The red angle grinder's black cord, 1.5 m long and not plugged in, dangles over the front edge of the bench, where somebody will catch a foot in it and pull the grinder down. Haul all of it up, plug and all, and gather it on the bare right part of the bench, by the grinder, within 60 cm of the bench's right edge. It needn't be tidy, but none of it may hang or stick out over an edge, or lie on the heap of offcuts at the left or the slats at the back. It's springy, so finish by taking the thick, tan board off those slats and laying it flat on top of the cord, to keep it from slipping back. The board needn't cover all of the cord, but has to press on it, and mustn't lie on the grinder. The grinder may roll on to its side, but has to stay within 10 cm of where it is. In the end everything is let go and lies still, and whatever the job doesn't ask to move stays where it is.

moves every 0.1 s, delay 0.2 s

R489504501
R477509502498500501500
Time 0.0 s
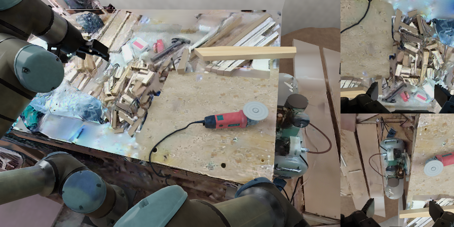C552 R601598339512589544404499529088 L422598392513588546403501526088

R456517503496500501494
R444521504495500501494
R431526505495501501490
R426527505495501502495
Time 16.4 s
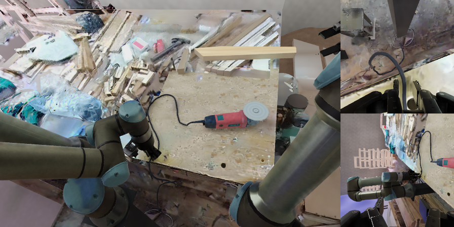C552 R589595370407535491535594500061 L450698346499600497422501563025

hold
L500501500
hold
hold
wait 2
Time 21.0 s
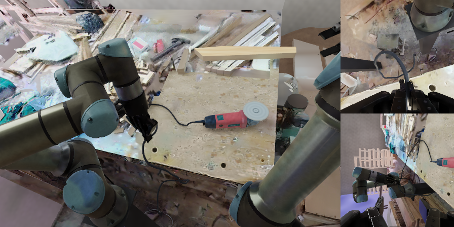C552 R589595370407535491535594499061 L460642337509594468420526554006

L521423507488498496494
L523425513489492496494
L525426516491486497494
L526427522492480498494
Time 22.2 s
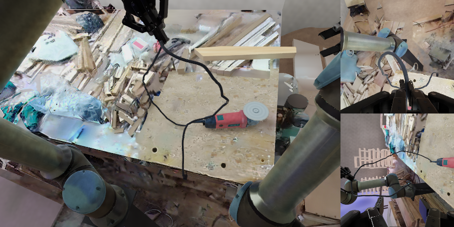C552 R589595370407535491535594499061 L487564360542577452412547498006

L525451533494484498494
L518465523496489499494
L513474517497492499494
L506487508499496499494
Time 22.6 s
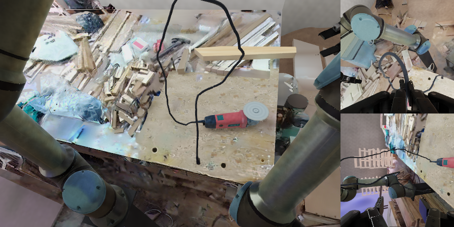C552 R589595370407535491535594499061 L496547371553573456415548477006

L503494504
hold
hold
L499498499
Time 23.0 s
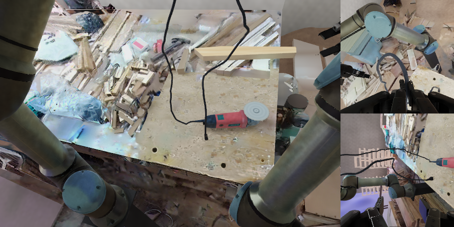C552 R589595370407535491535594499061 L499541376557571458418548470006

L499498499
hold
hold
hold
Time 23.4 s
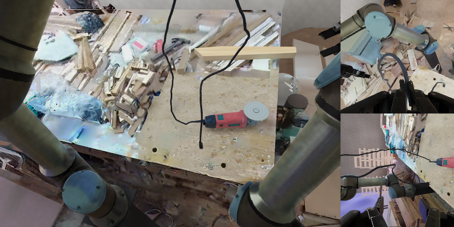C552 R589595370407535491535594499061 L499541376557571458418548470006

hold
hold
hold
hold
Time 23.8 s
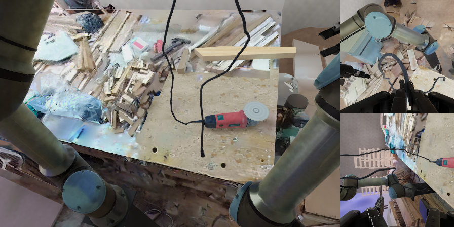C552 R589595370407535491535594499061 L499541376557571458418548470006

hold
hold
hold
hold
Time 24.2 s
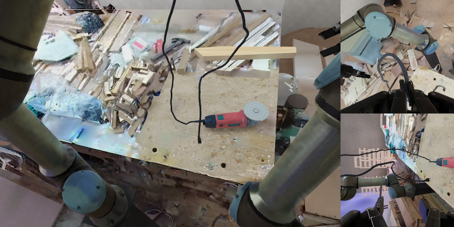C552 R589595370407535491535594499061 L499541376557571459418548470006

hold
hold
hold
hold
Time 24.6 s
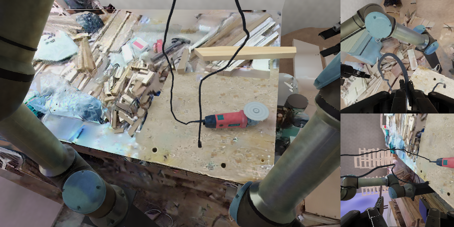C552 R589595370407535491535594499061 L499540376557571459418548470006

hold
hold
hold
hold
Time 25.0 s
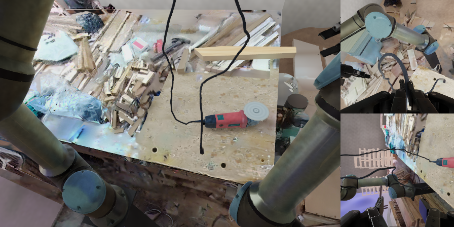C552 R589595370407535491535594499061 L499540376557571459418548470006

hold
hold
hold
hold
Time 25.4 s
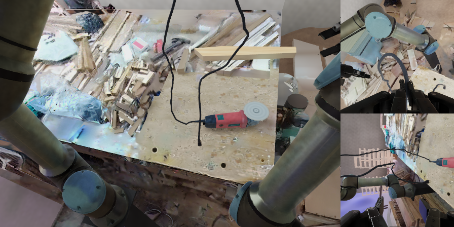C552 R589595370407535491535594499061 L499540376557571459418548470006

hold
hold
hold
hold
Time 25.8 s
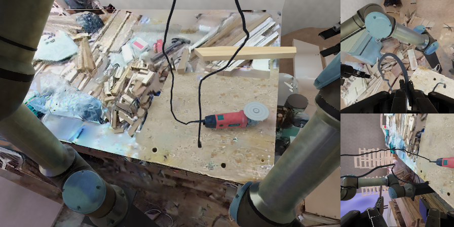C552 R589595370407535491535594499061 L499540376557571459418548470006

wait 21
L500506511501500500494
L500512522502500501494
L499523543504499501494
L499529554506498501494
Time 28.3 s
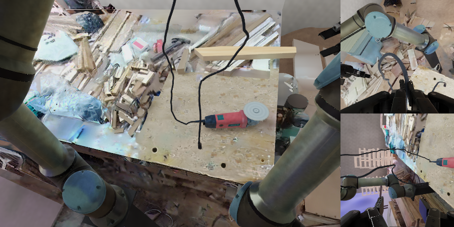C552 R589595370407535491535594499061 L499541377557571459418549470006

L499535565507498501494
L499536567507498501494
L499538569507498501494
L499538568508498501494
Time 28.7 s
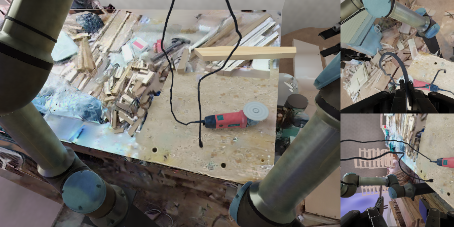C552 R589595370407535491535594499061 L498551396557574465418550472006

L503542566508498501494
L506544564508498501494
L513550558508497501494
L517554554509497501494
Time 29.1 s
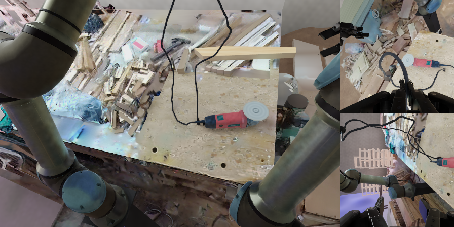C552 R589595370407535491535594499061 L498565420557578474418552475006

L525560543509498503494
L530562536508499504494
L538565522507499505494
L541565514507499505494
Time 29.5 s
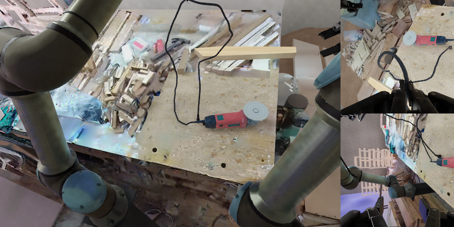C552 R589595370407535491535594499061 L505583439556581485418553479006

L545564501507499506494
L547562496506500506494
L548560488505500505494
L549558484505500505494
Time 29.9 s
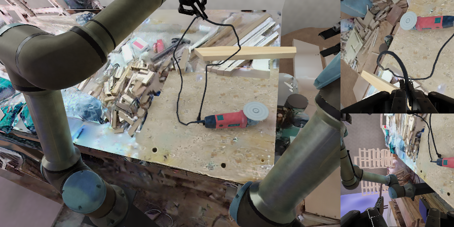C552 R589595370407535491535594499061 L519605443551586494415550482006

L549557480505499505494
L550557480505499505494
L549558480505500505494
L549558480506500505494
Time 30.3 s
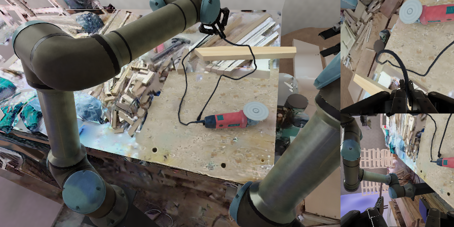C552 R589595370407535491535594499061 L537625437546589500412546485006

L548558480506500505494
L548558480506499505494
L542561477506499506494
L536564475506499506494
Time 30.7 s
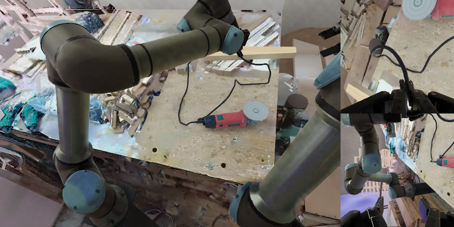C552 R589595370407535491535594499061 L555645431541591507410542488006

L520565473506499506494
L508564473505499505494
L490556473502496503494
L481550475498494500494
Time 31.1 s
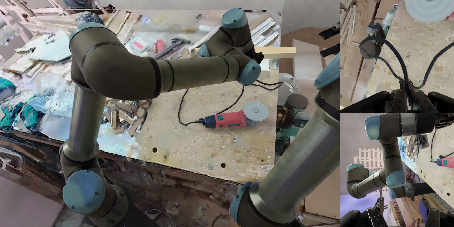C552 R589595370407535491535594499061 L566666422535593514407536490006

L469540477496493498494
L465534479496493498494
L458528481497494498494
L456526483497494499494
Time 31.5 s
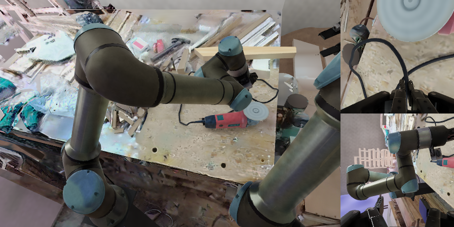C552 R589595370407535491535594499061 L559683413534593515408536483006

L462519486497496499494
L470514489498496499494
L484507494
L492504497
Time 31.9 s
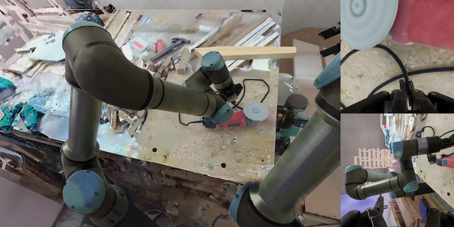C552 R589595370407535491535594499061 L545692407534593514410537476006

hold
hold
hold
L499501500500500500528
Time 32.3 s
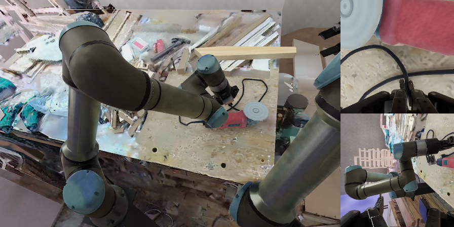C552 R589595370407535491535594499061 L542693406535593514411537475006

L499501500500500500528
L500501500500500500528
L500500500500500500516
hold
